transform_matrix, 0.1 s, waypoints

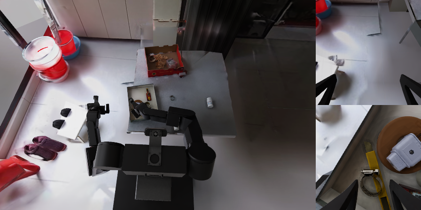R 415 149 33, 25 25 -94, 71 -71 0, 47. L 432 408 100, 78 3 -62, 2 -100 -3, 99. Camera -160 -11 1255, 47 1 -88, 4 -100 1
right matrix: 0.662 0.708 0.245 0.415 0.664 -0.706 0.246 0.149 0.347 0.000 -0.938 0.033; gripper: 0.047
left matrix: 0.623 0.018 0.782 0.432 -0.010 -0.999 0.030 0.408 0.782 -0.026 -0.622 0.100; gripper: 0.099

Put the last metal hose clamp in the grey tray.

right matrix: 0.655 0.715 0.242 0.413 0.671 -0.699 0.247 0.153 0.346 0.000 -0.938 0.032
left matrix: 0.623 0.016 0.782 0.432 -0.007 -1.000 0.026 0.408 0.782 -0.021 -0.623 0.099
